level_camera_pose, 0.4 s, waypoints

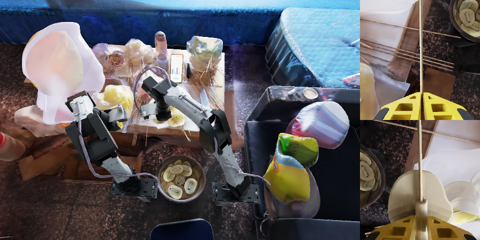R -83 795 454, -11 99 8, -21 -11 97, 9. L -281 809 411, 49 87 11, 22 0 -97, 1. Camera 1363, 0 88 48, 100 0 0
R479699364489599508479489597009 L430702353549587511522500403001

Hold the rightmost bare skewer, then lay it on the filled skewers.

R478699363488599508479489597007 L430702353549587511522500403000
